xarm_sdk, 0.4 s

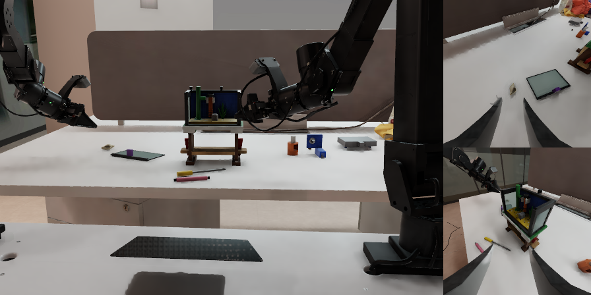R 389 -76 133, 53 78 -34, 81 -58 -6, 59. L 542 349 81, 60 -59 -54, -69 -72 2, 36. Camera -474 -85 264, 97 8 -23, 8 -100 0
right.set_servo_cartesian([389.2, -75.7, 133.1, -169.7, -70.0, 44.7])
right.set_gripper_position(574)
left.set_servo_cartesian([541.9, 349.0, 81.1, 177.4, -57.1, -41.5])
left.set_gripper_position(345)

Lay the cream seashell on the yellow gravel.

right.set_servo_cartesian([389.0, -75.6, 132.9, -169.6, -70.0, 44.7])
right.set_gripper_position(586)
left.set_servo_cartesian([557.3, 345.5, 31.7, 180.0, -60.0, -47.1])
left.set_gripper_position(353)
